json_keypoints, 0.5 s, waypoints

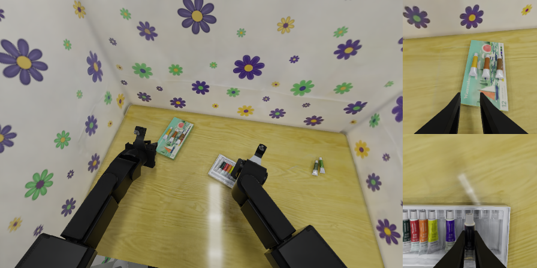R 419 -142 39, 26 -15 -95, -51 -86 0, 11. L 520 203 93, 79 -23 -58, -29 -96 -1, 25. Base. Camera 214 28 678, 51 -1 -86, 0 -100 1
{"right": {"points": [387.9, -123.1, 152.9, 427.5, -128.3, 38.6, 411.5, -155.2, 38.6]}, "left": {"points": [425.9, 230.9, 161.9, 513.8, 182.0, 92.7, 526.5, 224.8, 93.0]}, "base": [0.0, 0.0, 0.000]}

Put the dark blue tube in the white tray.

{"right": {"points": [387.0, -123.6, 143.3, 422.9, -132.9, 28.6, 412.1, -150.6, 28.6]}, "left": {"points": [426.9, 231.5, 161.8, 514.5, 182.1, 92.7, 527.5, 225.5, 93.0]}, "base": [-0.5, -0.1, 0.000]}
